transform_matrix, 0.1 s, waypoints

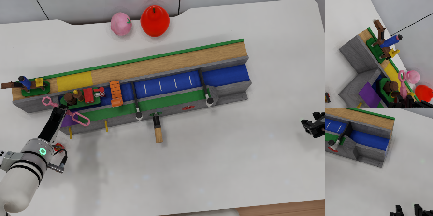R 291 -315 171, 32 14 -94, 41 -91 0, 28. L 376 251 187, 70 -14 -70, 56 -49 67, 10. Camera 165 48 932, 25 -3 -97, -12 -99 0
right matrix: 0.852 0.414 0.320 0.291 0.389 -0.910 0.144 -0.315 0.351 0.002 -0.936 0.171; gripper: 0.028
left matrix: 0.437 0.563 0.702 0.376 0.860 -0.490 -0.142 0.251 0.264 0.666 -0.698 0.187; gripper: 0.010

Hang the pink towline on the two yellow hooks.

right matrix: 0.852 0.415 0.320 0.292 0.388 -0.910 0.145 -0.316 0.351 0.000 -0.936 0.171
left matrix: 0.486 0.521 0.702 0.344 0.810 -0.571 -0.136 0.240 0.330 0.635 -0.699 0.182; gripper: 0.000
